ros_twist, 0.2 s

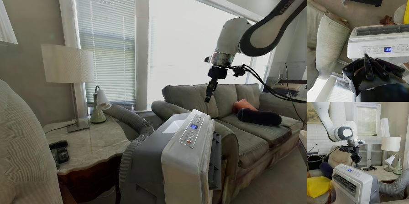R 524 57 355, 18 -2 -98, -13 99 -4, 0. Camera 343 688 494, 63 -74 -26, -76 -65 3

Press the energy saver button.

twist: {linear: {x: 0.015, y: 0.008, z: -0.045}, angular: {x: 0.06, y: -0.05, z: 0.16}}
gripper: {position: 0.000}
